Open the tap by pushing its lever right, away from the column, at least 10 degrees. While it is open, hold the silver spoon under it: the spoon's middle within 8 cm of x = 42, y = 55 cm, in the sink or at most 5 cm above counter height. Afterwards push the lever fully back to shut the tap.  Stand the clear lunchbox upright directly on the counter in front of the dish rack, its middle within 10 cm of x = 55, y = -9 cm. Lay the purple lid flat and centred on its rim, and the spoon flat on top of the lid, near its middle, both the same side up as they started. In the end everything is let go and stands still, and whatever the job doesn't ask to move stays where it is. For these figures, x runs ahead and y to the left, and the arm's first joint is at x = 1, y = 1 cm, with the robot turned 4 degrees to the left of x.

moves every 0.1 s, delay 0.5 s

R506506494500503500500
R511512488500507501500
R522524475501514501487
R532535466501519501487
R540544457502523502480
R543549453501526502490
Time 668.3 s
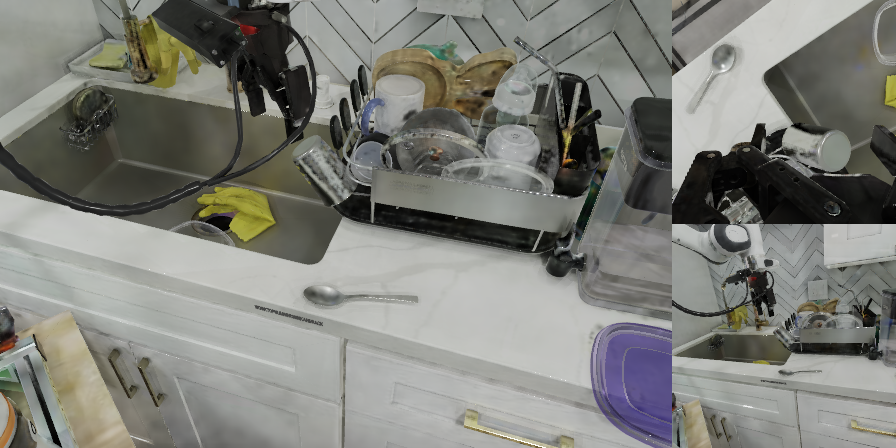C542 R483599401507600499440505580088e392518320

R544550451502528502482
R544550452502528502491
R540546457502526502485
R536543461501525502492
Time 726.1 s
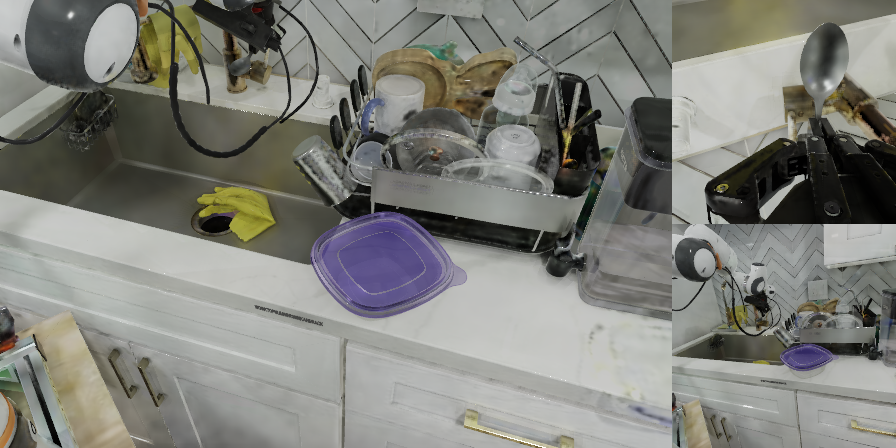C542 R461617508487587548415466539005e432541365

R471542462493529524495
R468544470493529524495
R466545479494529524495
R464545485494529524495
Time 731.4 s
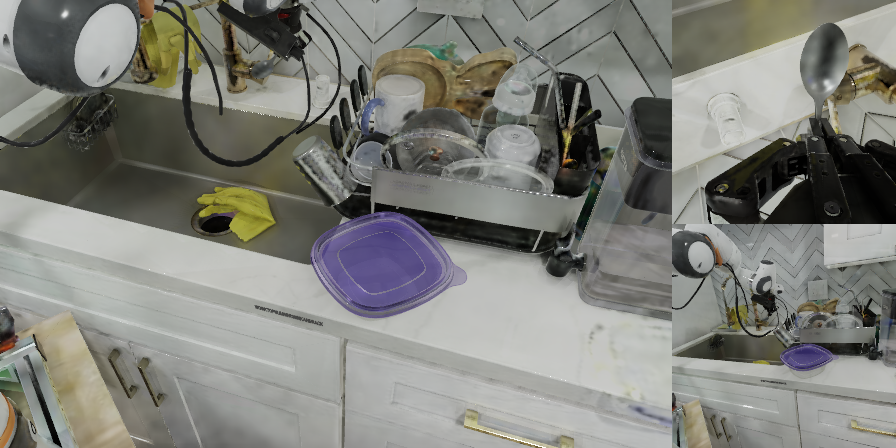C542 R475616504488585551418463544005e435541363

R509511495497496498495
R508511496497497498495
R505508498
R502504500
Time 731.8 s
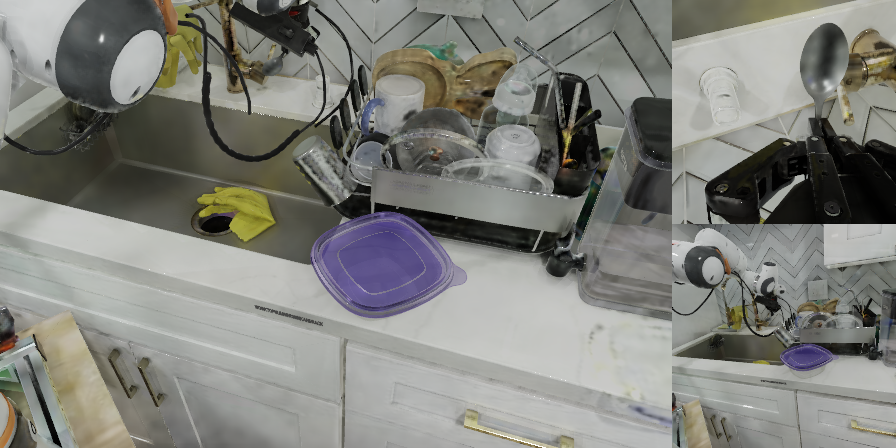C542 R478617510489585551415465539005e438547368

hold
R499498500
R499498499
hold
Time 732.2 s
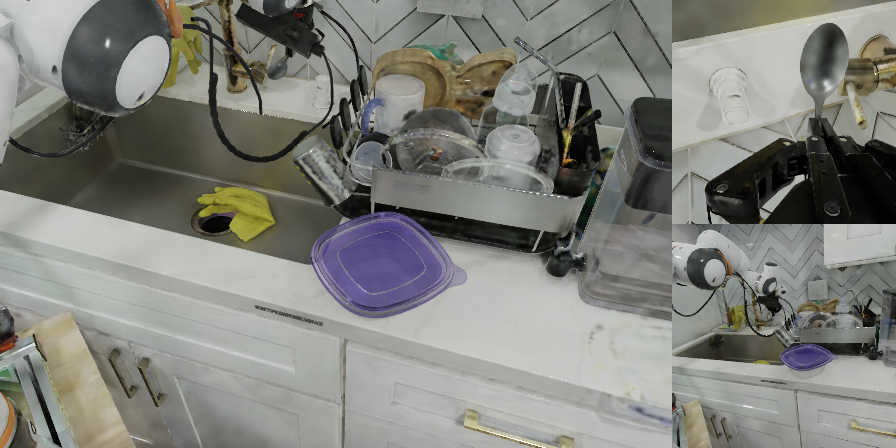C542 R480619509489586549413468537005e439548368

hold
hold
hold
hold
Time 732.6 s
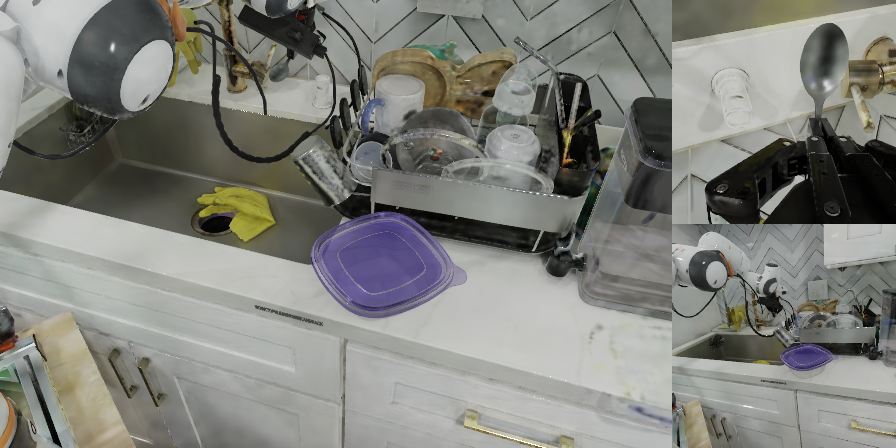C542 R480620509488587548412468536005e439549369

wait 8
R492500501
R483501504
R477500508
R473499510
R473498512
R475498512
R476498512
R476499513
R482499510
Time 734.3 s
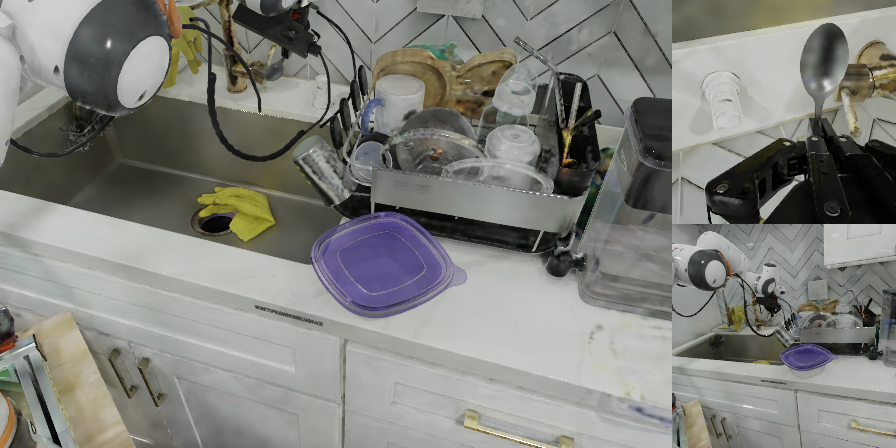C542 R476620510488587548412468536005e438548369

R489500508
R492501507
R492501507
R492501507
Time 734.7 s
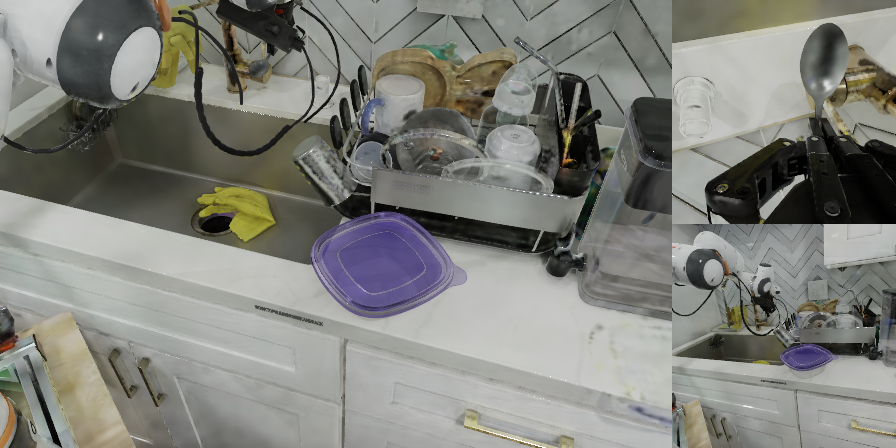C542 R469619512487587547412468536005e436548370

R492501507
R492500506
R492500506
R491500505
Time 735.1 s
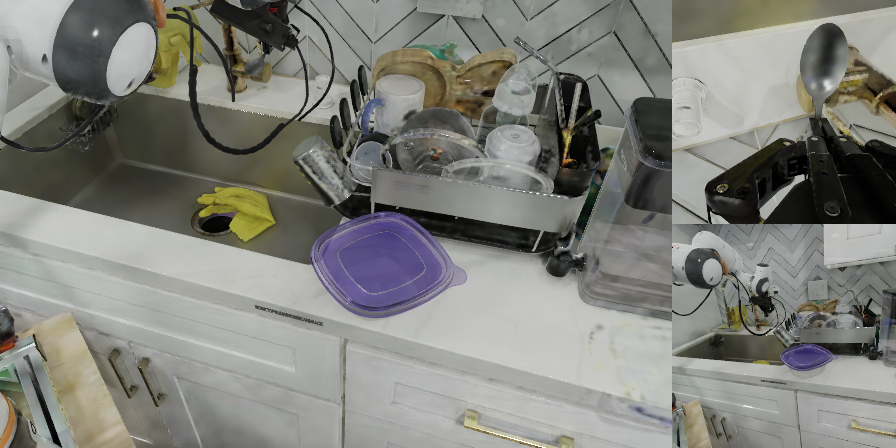C542 R468619513488588547412469536005e435547371

R491500505
R491500505
R494497496
R497494486
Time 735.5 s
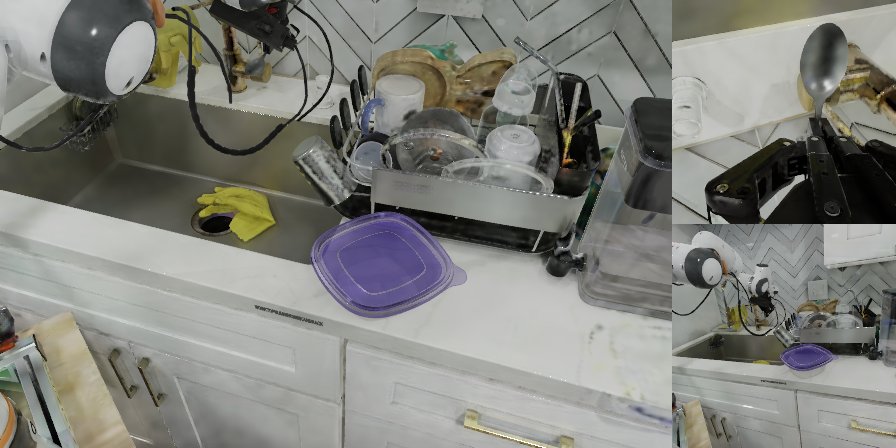C542 R468619513489587548412469537005e435547371

R499491475
R500488464
R497485448499499501495
R494484434498498500495
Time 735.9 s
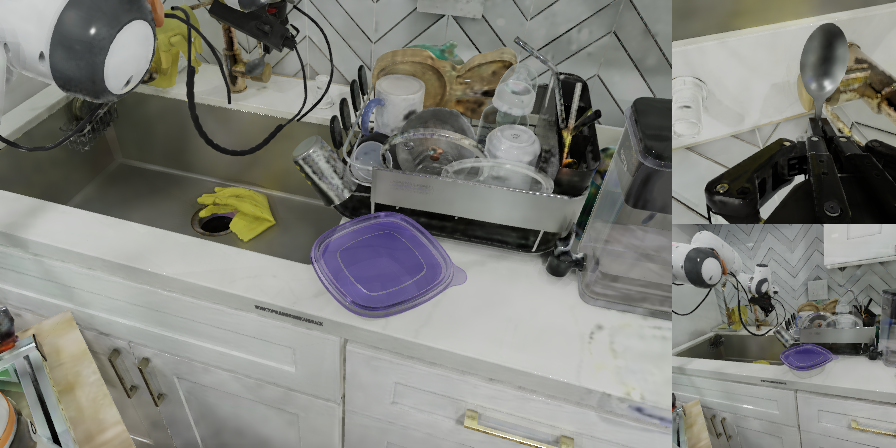C542 R468619513490587548412469537005e434546370

R488483420497497499495
R483483411496497497495
R483484404495497496495
R483485400493497496495
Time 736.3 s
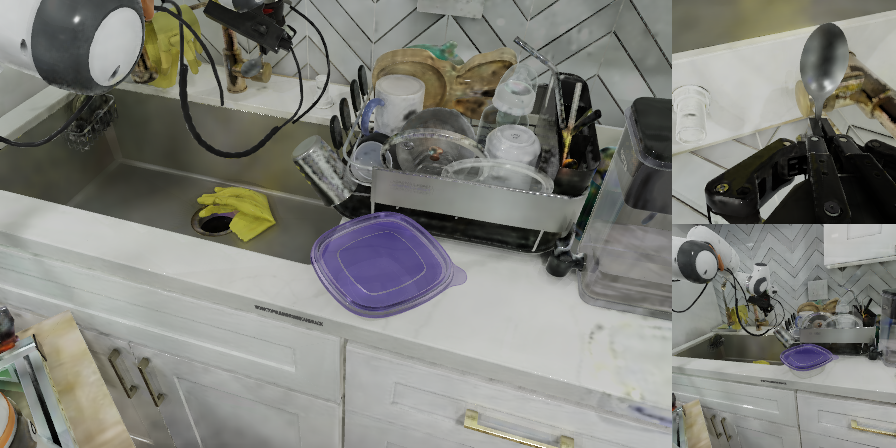C542 R467617508489587548413468538005e433542366

R486487397492496495495
R488488397490496495495
R491489399490495495495
R493489401490495495495
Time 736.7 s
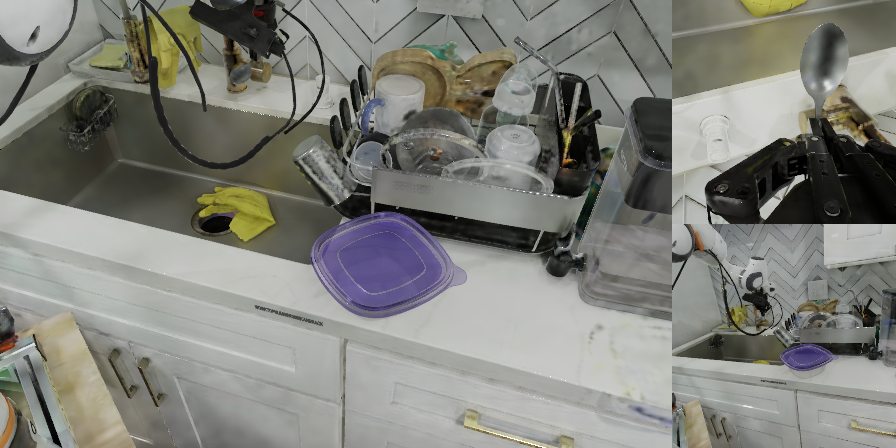C542 R463613490488588545413469538005e425531354

R495489403490494496495
R497490405489494496495
R503491408490493496495
R509492411490493496495
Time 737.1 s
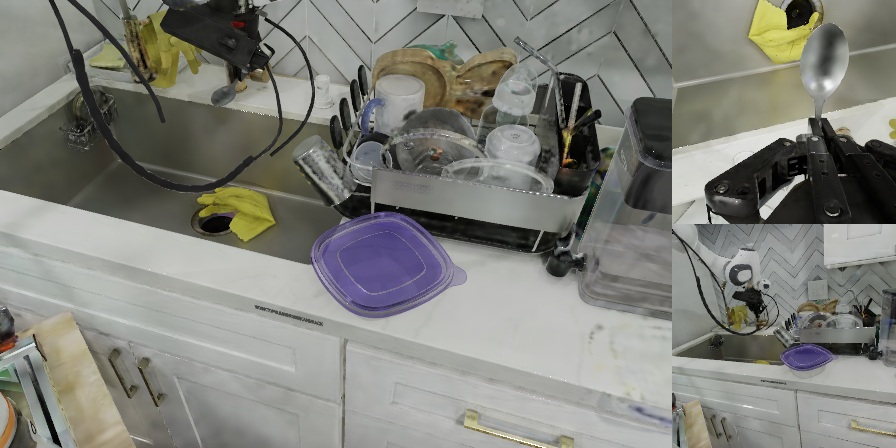C542 R460610463490592538411475539005e406521339

R522495414490493496495
R532497418490493496495
R545500427490493497495
R554502434491493497495
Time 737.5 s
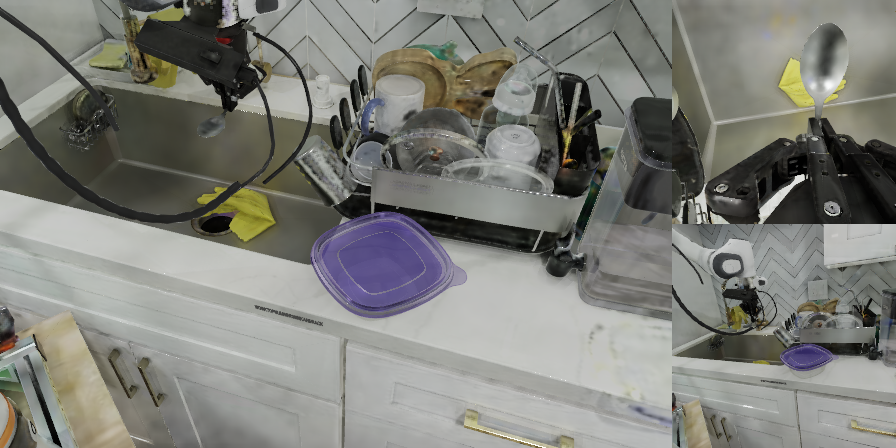C542 R460609434493596526410483539005e389519329

R562504443492493498495
R568505450493493499495
R574507456493493500495
R580506461494493500495
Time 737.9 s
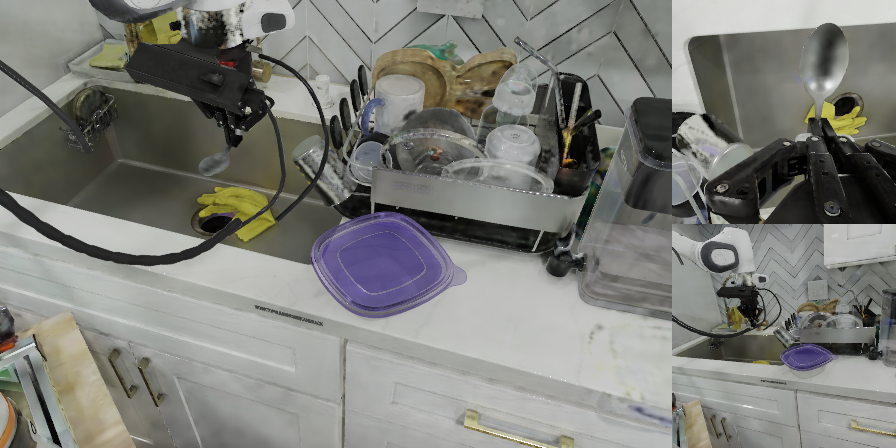C542 R467609409496599517408490539005e379520322

R583507465494493500495
R584508467495494500495
R573514475496494500495
R563520483496494500495
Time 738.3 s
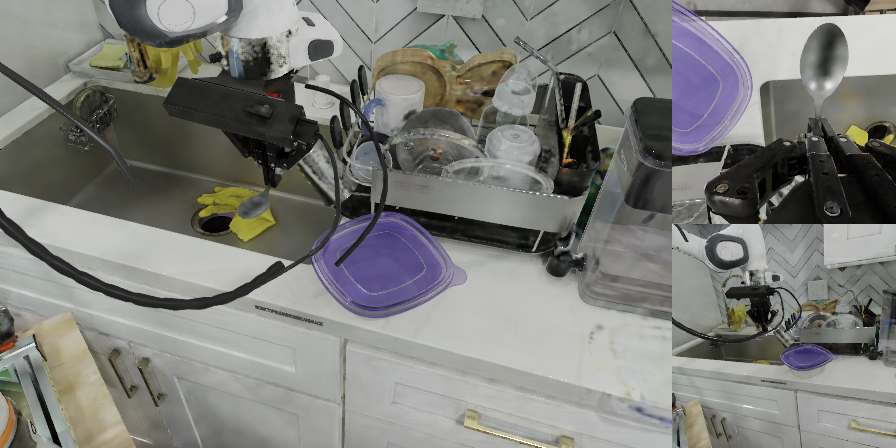C542 R483611388500600509407496537005e383520323

R545528496498495501495
R532534505499495501495
R523530509499495500495
R518524508499495500495
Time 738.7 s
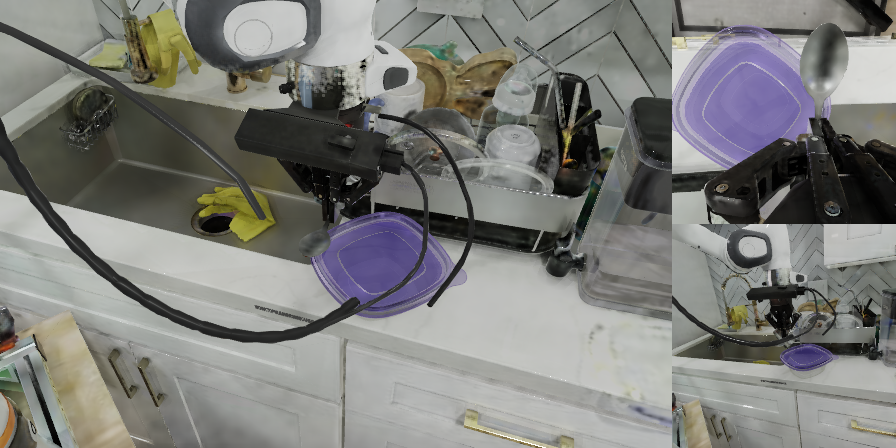C542 R503615375501600503407500536005e396519326

R515517507500495500495
R512514507500496499495
R511508506500496499495
R510505505500496499495
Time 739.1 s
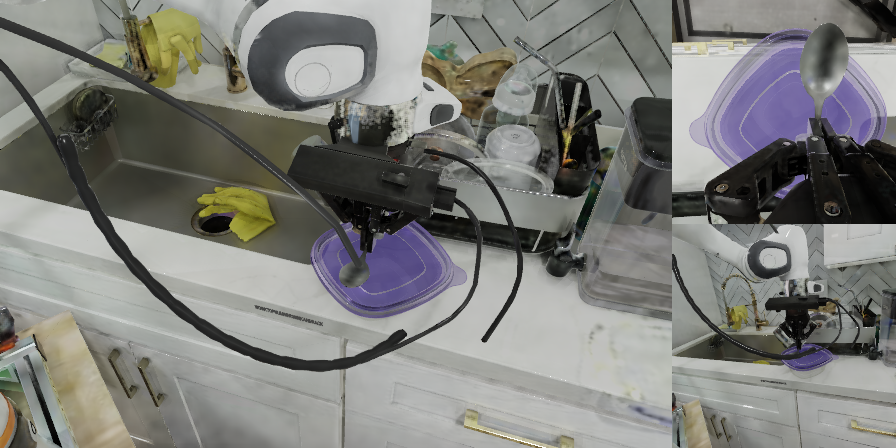C542 R513624371500600500406500535005e407519328

R509502505500496499495
R509500504500496499495
R509500504500496499495
R509500504500496499495
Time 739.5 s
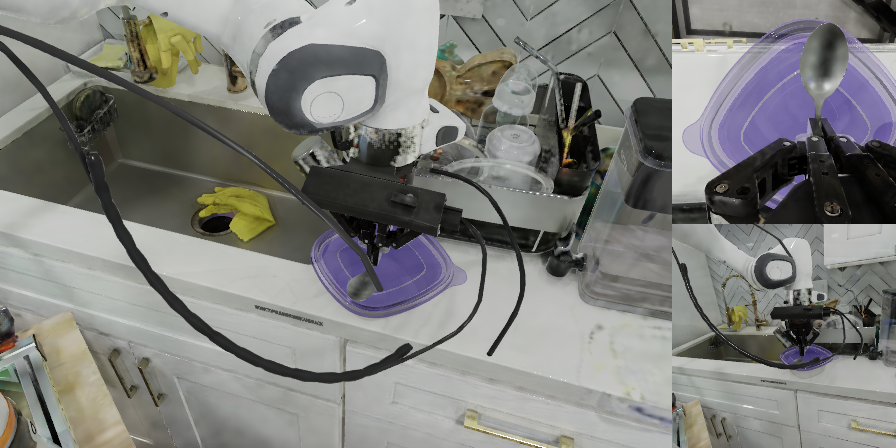C542 R515630372499600500406499534005e411520329

R508500504500497500495
R507500503
R507499501
R505499500
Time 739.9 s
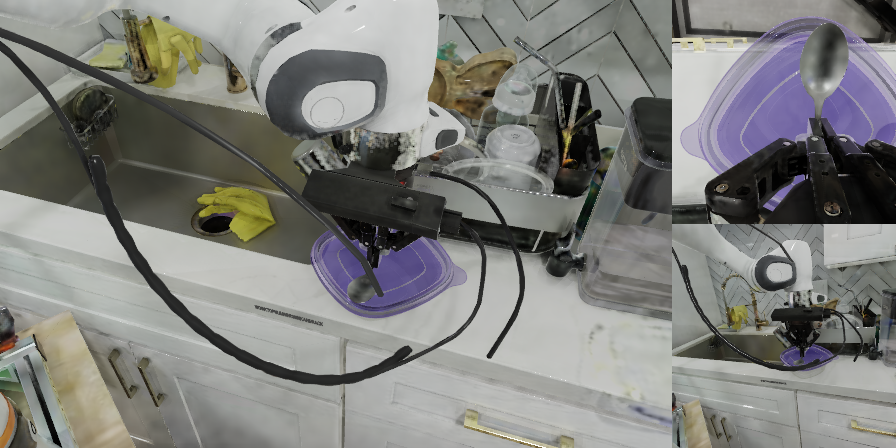C542 R515630372500600500406500534005e412520329

R503499499
hold
hold
R497499500
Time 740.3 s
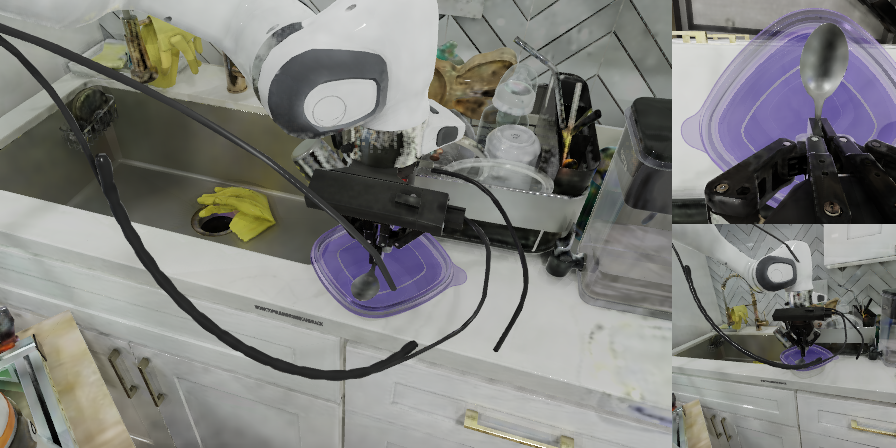C542 R516631373501600500405500532005e413520329

R497499500
R497499499
R498499499
hold
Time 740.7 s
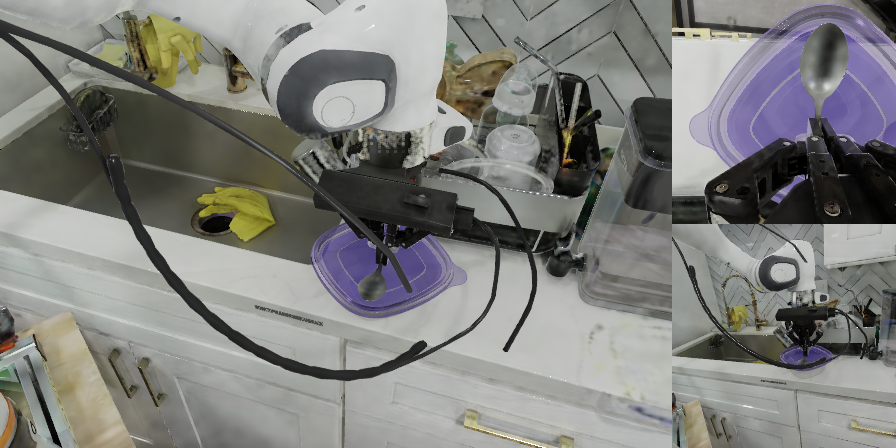C542 R518631373501600501405500531005e414521330

hold
R499499500500500500514
R499500500500500500514
R499500500500500500513
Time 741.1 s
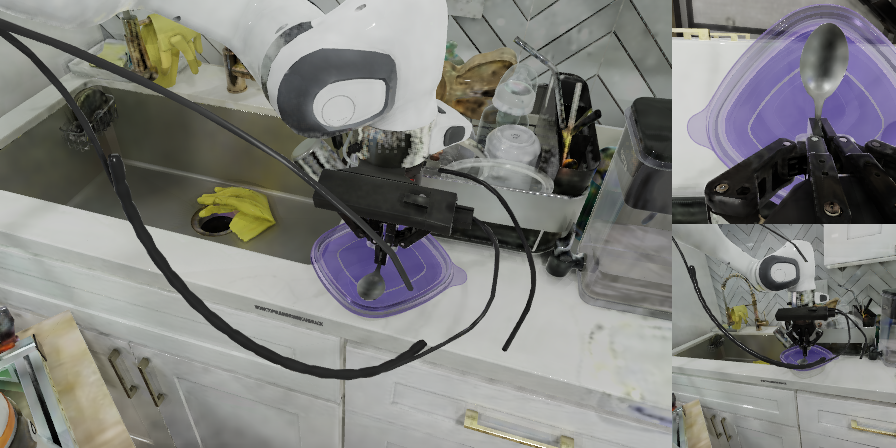C542 R517631373500600500405500531005e414521330

hold
hold
hold
hold
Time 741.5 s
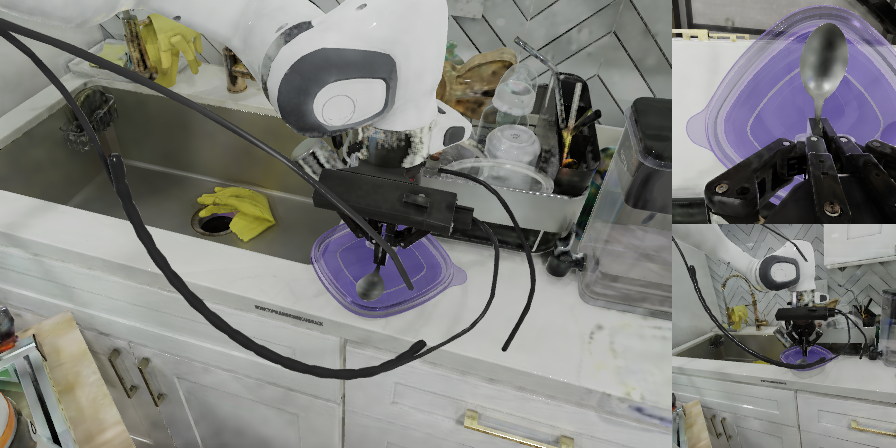C542 R517631373500600500405500531011e414521330

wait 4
R499488500500500499504
R499477500
R499462497500500499511
R498451495500500500507
R496443487500500500516
R494440480500500500511
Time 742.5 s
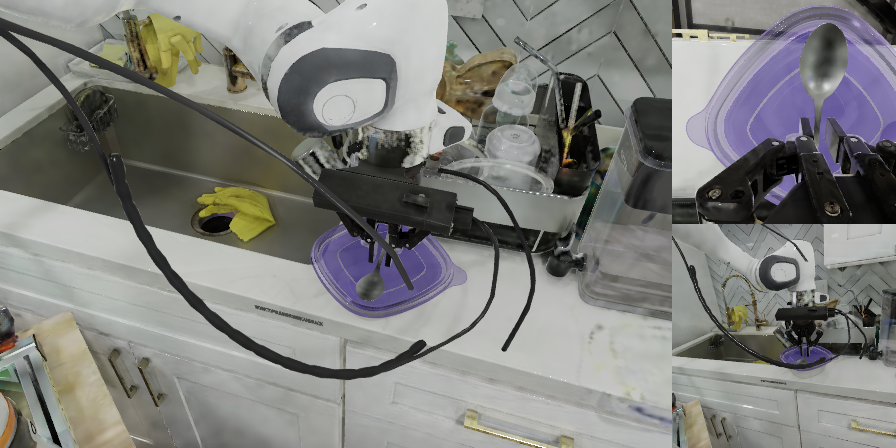C542 R517630373500600500405500531020e414520330

R494449480501500499514
R494459482501500499505
R496477489
R498490495
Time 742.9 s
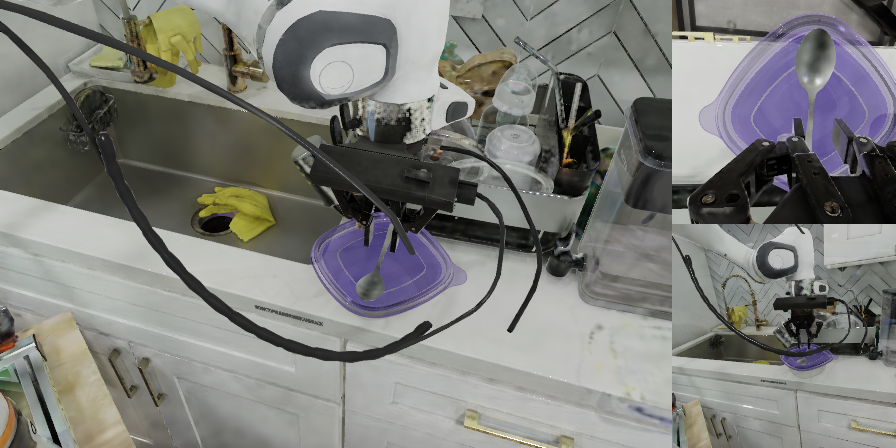C542 R517621372500600499405500531032e410520329

R500498499
hold
R501502500
R501502500
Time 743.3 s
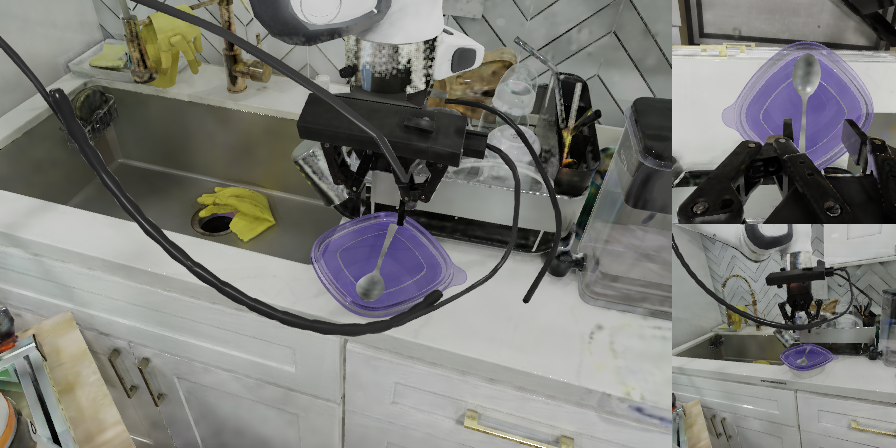C542 R515606367501600499405501532047e403519327

R501502500
R501502501
R501502502
R501501502
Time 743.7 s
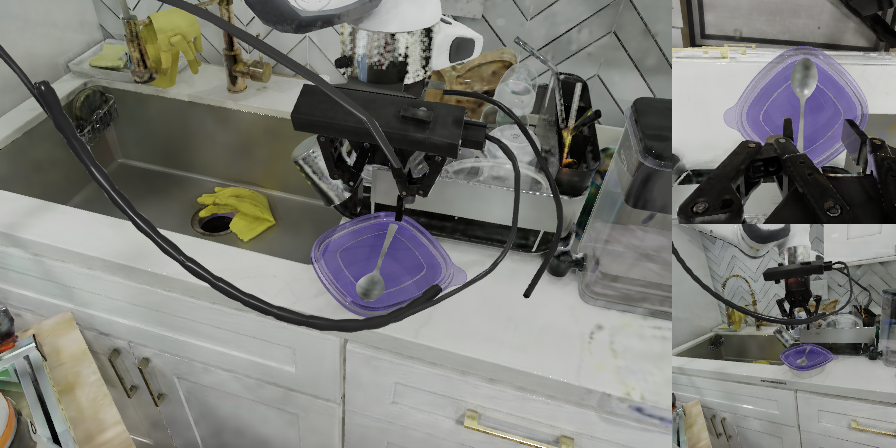C542 R514604366501600499405501532047e402519326

hold
hold
hold
hold
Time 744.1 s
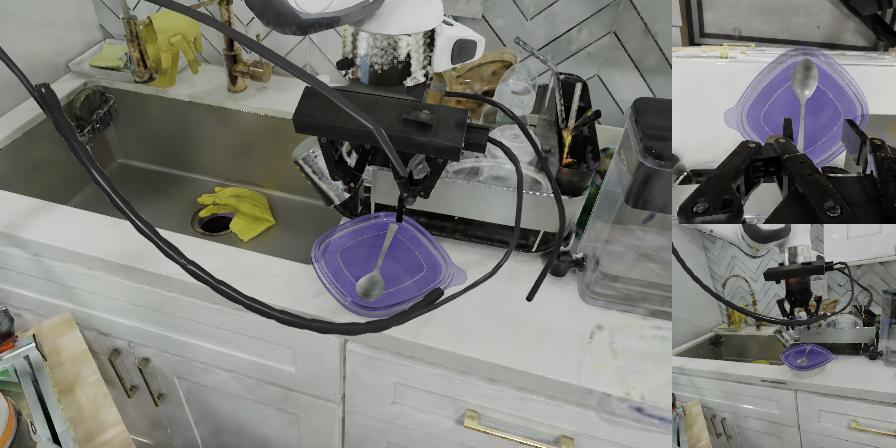C542 R514604366501600499405501532047e402519326

hold
hold
hold
hold
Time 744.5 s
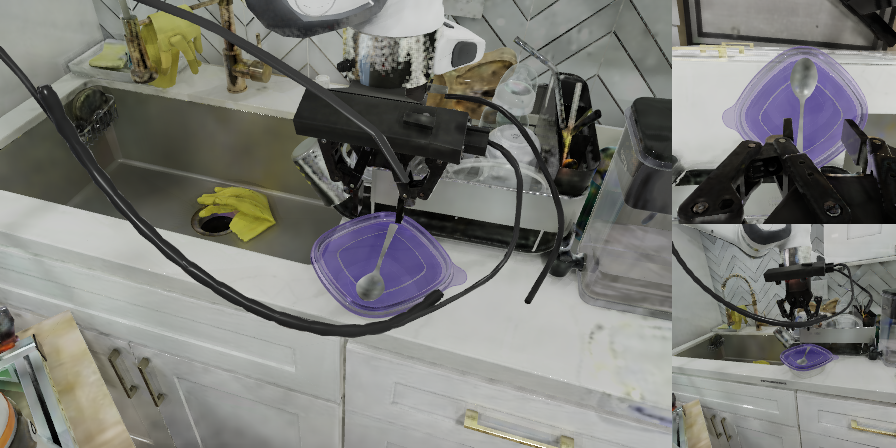C542 R514604366500600500405500532047e402519326

hold
hold
hold
hold
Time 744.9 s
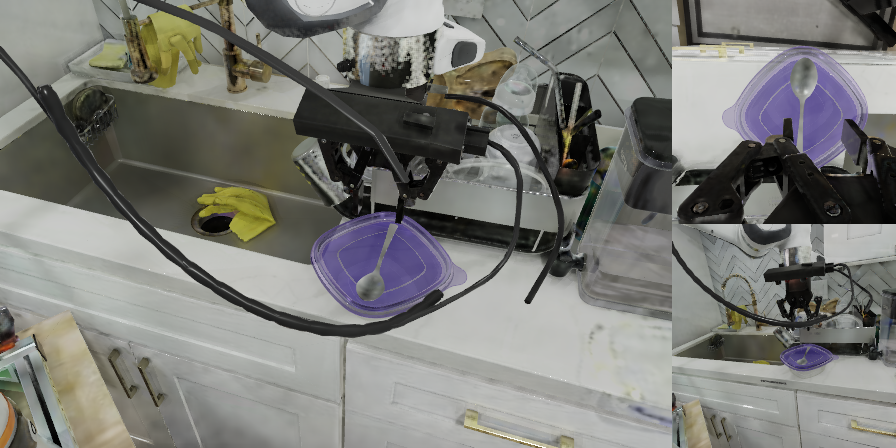C542 R514604366500600500405500532047e402519326

hold
hold
hold
hold
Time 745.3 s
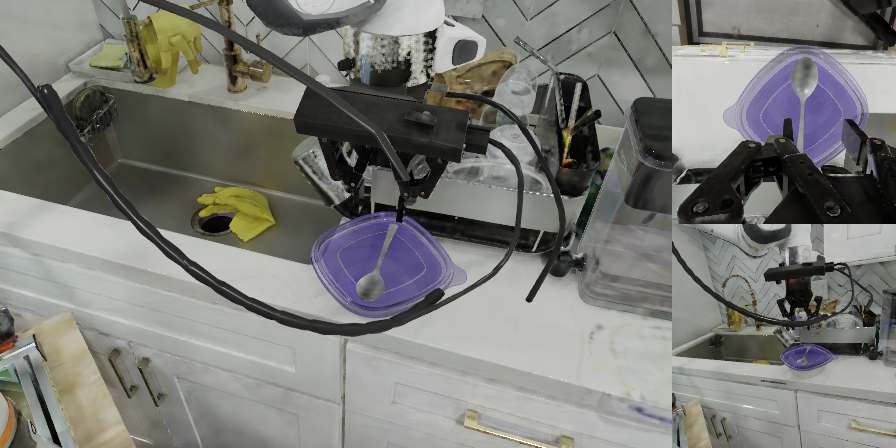C542 R515604366500600500405500532047e402519326

done
